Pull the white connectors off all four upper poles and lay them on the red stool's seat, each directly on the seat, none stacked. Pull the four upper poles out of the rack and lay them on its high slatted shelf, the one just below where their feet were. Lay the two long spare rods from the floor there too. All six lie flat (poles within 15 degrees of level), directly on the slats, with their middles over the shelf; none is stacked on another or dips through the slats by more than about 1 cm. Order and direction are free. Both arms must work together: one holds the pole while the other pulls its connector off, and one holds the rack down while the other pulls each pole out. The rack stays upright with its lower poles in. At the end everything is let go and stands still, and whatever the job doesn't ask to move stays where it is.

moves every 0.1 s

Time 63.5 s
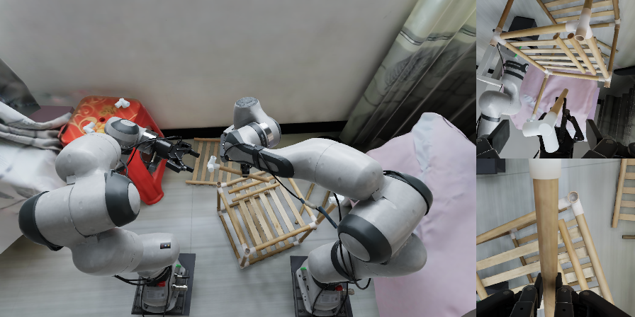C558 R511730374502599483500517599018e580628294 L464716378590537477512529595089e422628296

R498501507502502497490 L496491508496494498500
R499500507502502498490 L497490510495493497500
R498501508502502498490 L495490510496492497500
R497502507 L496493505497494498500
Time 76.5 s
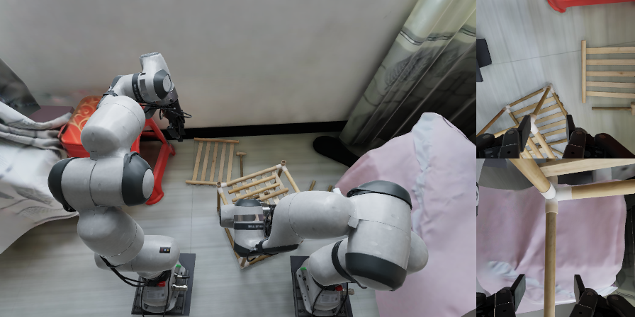C558 R576734334596523512488500599061e575629285 L445721413517595474514523596046e426631313

R501498498 L531508491498507498500
R499497500 L531508491498507497500
R500497499 L531508492498506497500
R500497499 L530509492499506497500
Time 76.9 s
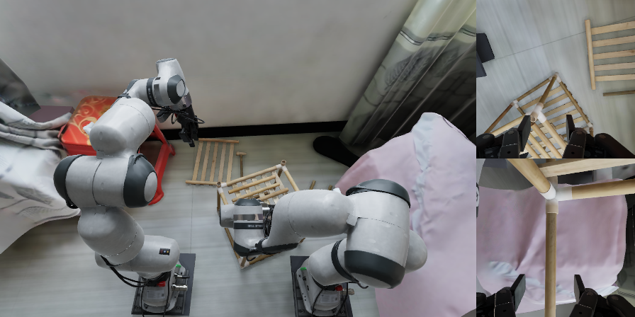C558 R576734334597523512488499599061e575629286 L458724408518594470524525594046e428631314

R500497499 L531509492499506498500
R500497499 L531509492499506497500
R500498499 L531508493499506497500
L530508492499506497500
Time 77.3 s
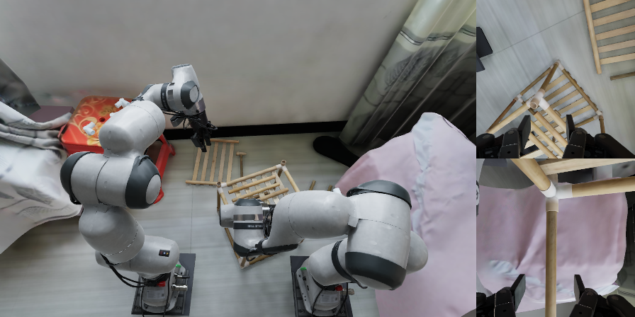C558 R576733334597523512488499599061e575629286 L471727404519592467534525590046e431631315

L531509491499507498500
L531509492499506497500
L531509492499506497500
L530508492499506497500
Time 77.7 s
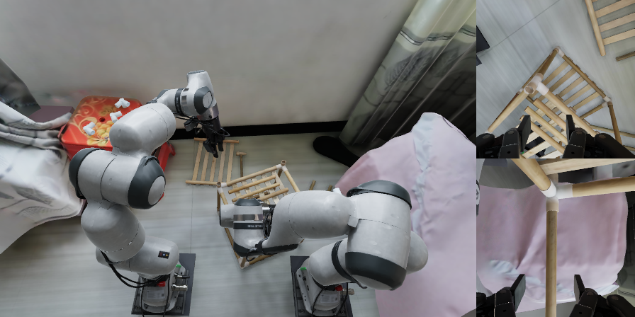C558 R576733334597523512488499599061e575629285 L485731399519591463544525586046e433632317

L531508491499506497500
L532508492499506497500
L531509492499506497500
L531508492499506497500
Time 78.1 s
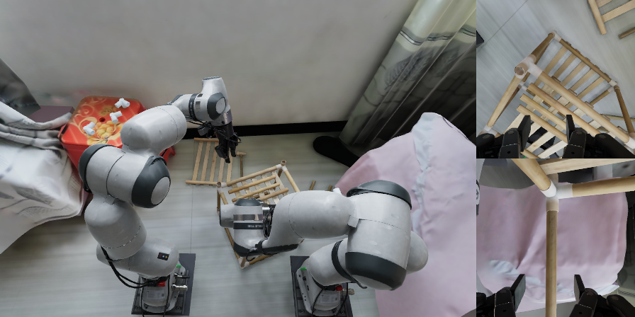C558 R576733334597523512488499599061e575629285 L498735394520590460553524581046e436633320

L531508492499506497500
L531508492500506497500
L532509492500506497500
L531509491499506497500
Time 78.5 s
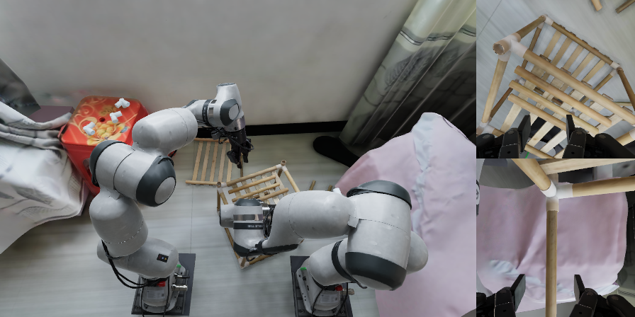C558 R576733334597523512488499599061e575629285 L511739390520588458562522575046e439635323

L531508492499506497500
L531508492500506496500
L532508491500506496500
L531508491499506497500
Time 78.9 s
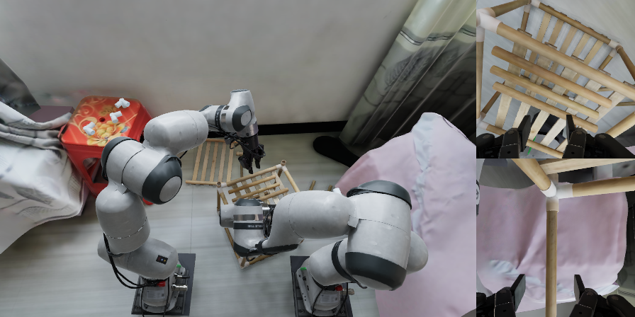C558 R576733334597523512488499599061e575629285 L524742385520587455570519569046e443638326

L531508492499506497500
L531508492500506497500
L531508491500506496500
L532508491500506496500
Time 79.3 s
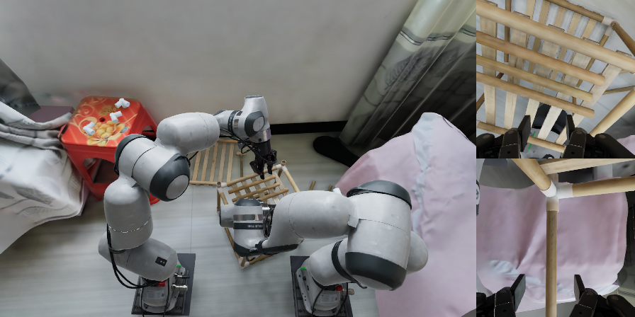C558 R576733334597523512488499599061e575629285 L537746380520586453577516562046e448641331

L531509491500506496500
L531509491500506497500
L531508491500505497500
L531509492500505496500
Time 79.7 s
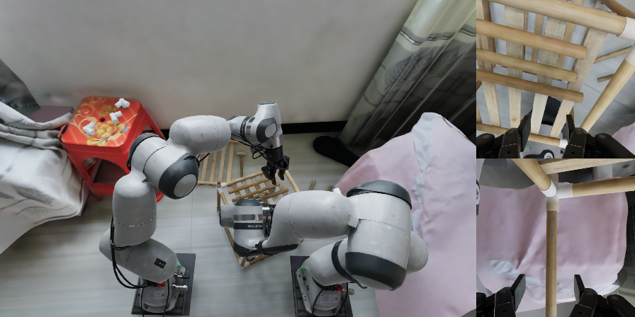C558 R576733334597523512488499599061e575629285 L551749375521585451583511555046e453646334

L530509492500506496500
L527508492500505497500
L526507493500505497500
L522506493500504497500
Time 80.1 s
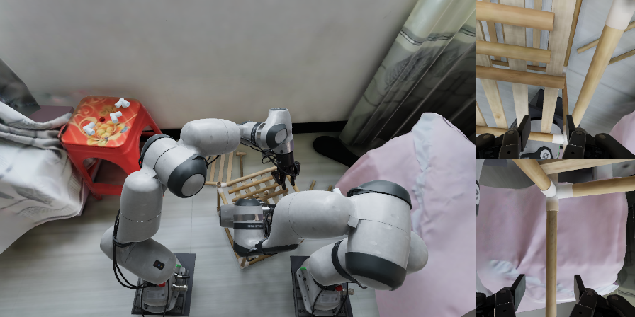C558 R576733334597523512488499599061e575629285 L562753370521583449587507548046e459651338

L521507494500504498500
L518506495500504498500
L518506495500503498500
L514506496500503498500
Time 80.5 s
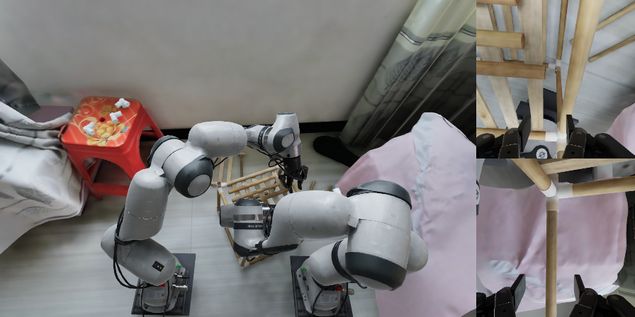C558 R576733334597523512488499599061e575629285 L569756367521583448590504544046e462655339

L513506496501503498500
L513505496500502498500
L511504497500502499500
L506502499
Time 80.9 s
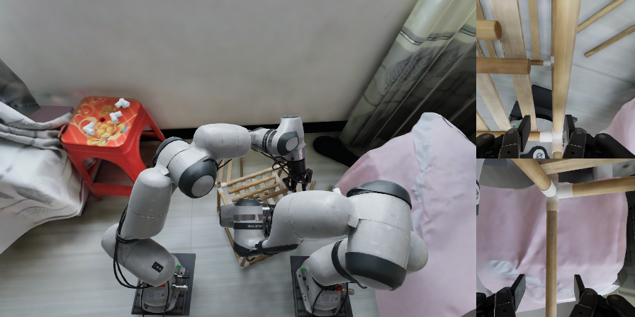C558 R576733334597523512488499599061e575629285 L574758365522582447591502541046e465657340

L505502499500501499500
L504502498
L506503498500501499500
L507503498
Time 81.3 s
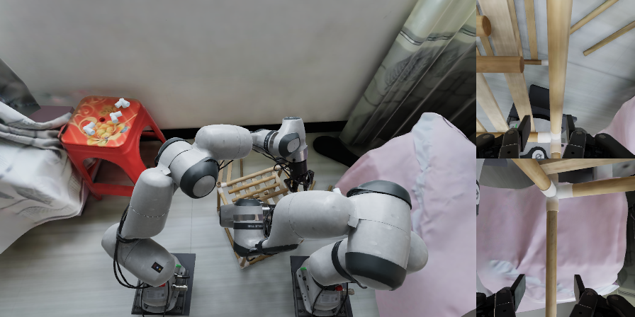C558 R576733334597523512488499599061e575629285 L576759364522582447592501539046e466659341

L507502498500502499500
L505502499
L502501501
hold
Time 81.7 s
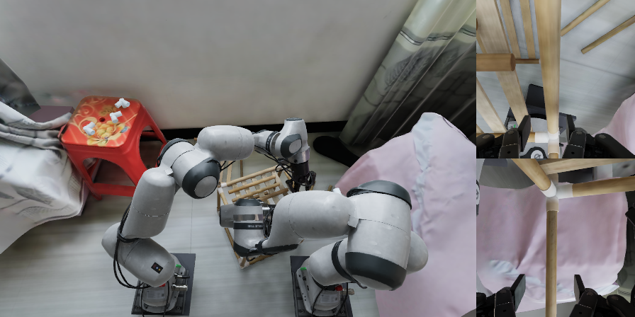C558 R576733334597523512488499599061e575629285 L577759363522582447592500538046e467660341

hold
hold
hold
hold
hold
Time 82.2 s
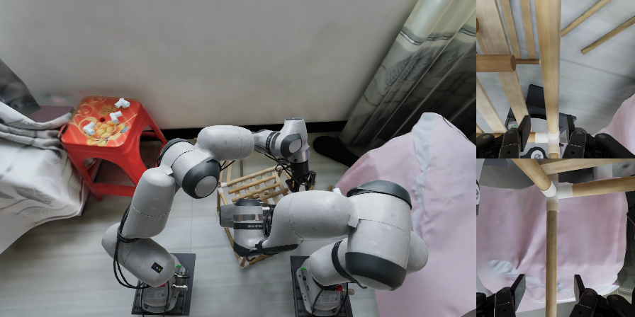C558 R576733334597523512488499599061e575629285 L577759364522582447593500538046e467660341

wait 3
R505501500 L501504497
R509502501 L503508494
R517504502 L505514491
R522505504 L506517490
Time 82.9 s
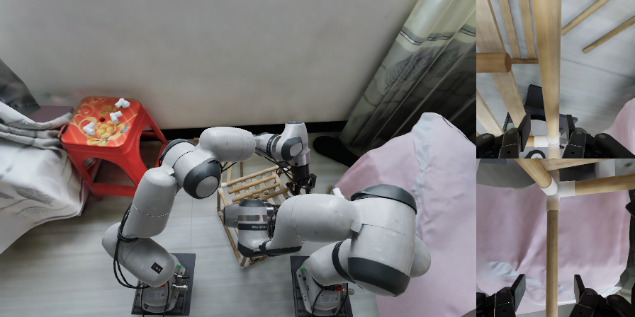C558 R581734334597523511489499599061e576629282 L578763361521582447593500538046e468661341

R524506505 L505516491
R521505504 L504514492
R517504503 L504510493500499500460
R515503503 L504509494500499499460
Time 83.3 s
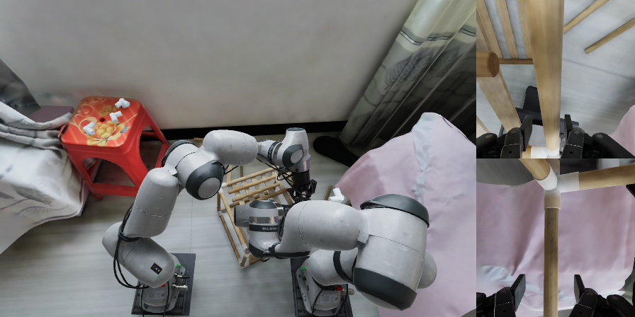C558 R589736335597523511488499599061e579629277 L580768357521582447592501538037e470662341

R512503503499499500460 L502505497500500499460
R510502503499499500460 L500502499500500500469
R505501502500500500460 L499500500500500500479
R502500501500500500460 L499500500500500500479
